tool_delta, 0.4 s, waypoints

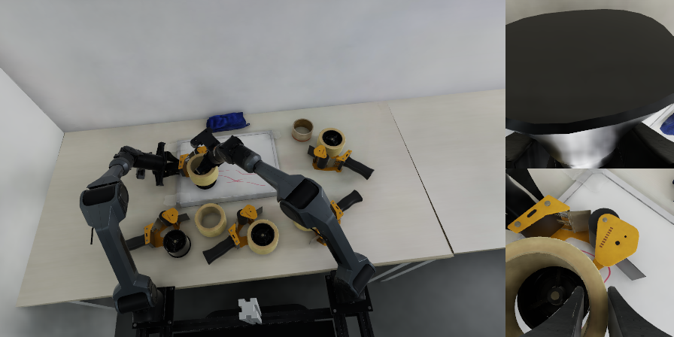R -167 875 547, -40 83 39, 70 0 72, 17. L -315 964 561, 58 78 23, -2 -27 96, 46. Camera 1001, -2 87 50, 100 2 0

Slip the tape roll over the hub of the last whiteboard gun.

R491500524500500499495 L500500500500500500455
